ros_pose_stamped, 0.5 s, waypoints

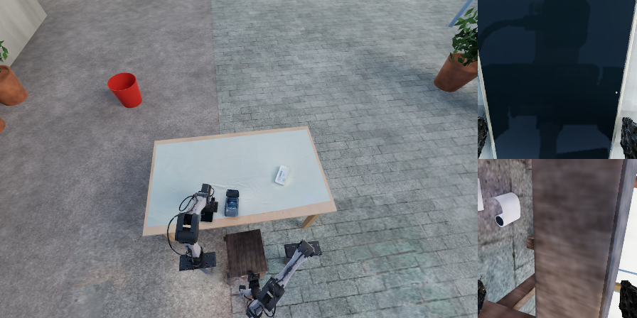R -91 2 246, 87 17 -46, 46 4 89, 93. L 303 242 531, 10 -2 -99, -17 -99 1, 93. Camera -199 92 1910, 53 -5 -85, -10 -99 0
right_pose: {position: {x: -0.0905, y: 0.0017, z: 0.2455}, orientation: {x: 0.562, y: 0.645, z: 0.407, w: 0.320}}
right_gripper: {position: 0.0934}
left_pose: {position: {x: 0.3027, y: 0.2422, z: 0.5313}, orientation: {x: 0.995, y: -0.083, z: 0.050, w: 0.008}}
left_gripper: {position: 0.0928}

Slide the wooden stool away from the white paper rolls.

right_pose: {position: {x: -0.0635, y: 0.0103, z: 0.2478}, orientation: {x: 0.540, y: 0.640, z: 0.436, w: 0.330}}
right_gripper: {position: 0.0937}
left_pose: {position: {x: 0.2902, y: 0.2429, z: 0.5919}, orientation: {x: 0.995, y: -0.083, z: 0.048, w: 0.009}}
left_gripper: {position: 0.0940}
